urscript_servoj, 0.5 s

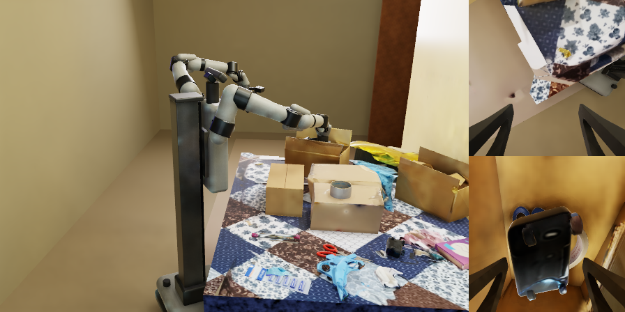R joints -67 19 -65 -63 -19 -10 -76, 586 -65 81, 0 1 -100, 72 70 1, 81. L joints -127 79 -112 -103 49 33 -63, 369 303 282, 18 -30 -94, -86 -51 -1, 70. Torso joints 558. Base. Camera -669 -1834 878, 38 86 -34, 92 -40 0
servoj([-1.1618, 0.3387, -1.1310, -1.1065, -0.3277, -0.1780, -1.3266]) # right
rq_move(24) # right
servoj([-2.2244, 1.3766, -1.9600, -1.8035, 0.8621, 0.5683, -1.0995]) # left
rq_move(57) # left
set_torso([0.558])
set_base([0.000, 0.000, 0.0000])

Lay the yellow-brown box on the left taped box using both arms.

servoj([-1.3486, 0.4186, -1.0751, -1.2038, -0.1655, -0.1678, -1.5093]) # right
rq_move(25) # right
set_base([0.000, 0.000, -0.0004])
